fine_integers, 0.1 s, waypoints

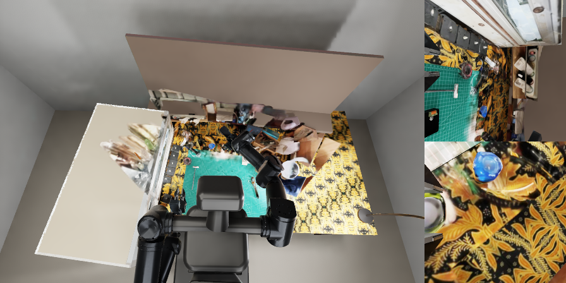R 545 -71 32, 26 26 -93, 72 -69 0, 49. L 198 203 142, 93 0 -37, 0 -100 0, 20. Camera -46 25 1405, 41 0 -91, 3 -100 1
54484,-7136,3176,-27172,-11547,-5204,4858,19778,20258,14183,26017,49,17547,1965

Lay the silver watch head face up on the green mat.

52065,-7138,4999,-27759,-10296,-5390,612,19759,20253,14178,26042,81,17517,1956
